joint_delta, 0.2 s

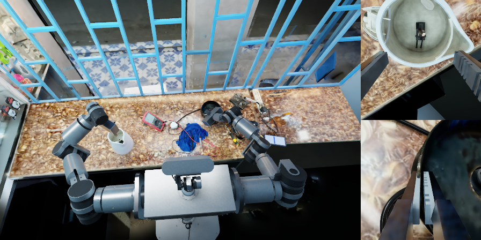R joints 149 -91 28 36 -135 42 -8, 601 -186 50, 55 29 -78, 64 -75 17, 3. L joints -145 -58 144 -100 -63 109 -18, 421 433 233, -1 0 -100, -59 -81 0, 59. Camera -110 17 1332, 47 -1 -88, -6 -100 -2

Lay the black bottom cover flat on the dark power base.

R498500503494509495487497 L500500500500500500500499
